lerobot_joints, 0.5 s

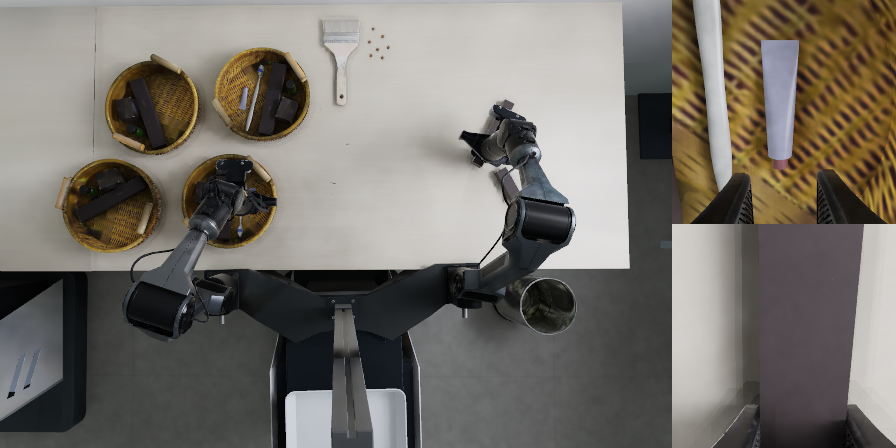R joints -11 112 -61 -1 44 18, 323 -370 20, 0 0 -100, -48 -88 0, 27. L joints -18 87 -39 -1 47 -17, 211 229 72, 2 0 -100, -4 -100 0, 24. Camera 110 2 1146, 4 1 -100, -3 -100 -1
{"right_j1.pos": -11.0, "right_j2.pos": 112.3, "right_j3.pos": -60.7, "right_j4.pos": -1.1, "right_j5.pos": 44.5, "right_j6.pos": 18.0, "right_grip.pos": 27, "left_j1.pos": -18.1, "left_j2.pos": 87.3, "left_j3.pos": -38.8, "left_j4.pos": -0.9, "left_j5.pos": 47.2, "left_j6.pos": -16.6, "left_grip.pos": 24}

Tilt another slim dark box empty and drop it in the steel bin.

{"right_j1.pos": -11.1, "right_j2.pos": 110.6, "right_j3.pos": -61.5, "right_j4.pos": -1.0, "right_j5.pos": 46.8, "right_j6.pos": 17.9, "right_grip.pos": 24, "left_j1.pos": -18.1, "left_j2.pos": 82.3, "left_j3.pos": -46.9, "left_j4.pos": -1.6, "left_j5.pos": 59.6, "left_j6.pos": -14.0, "left_grip.pos": 24}
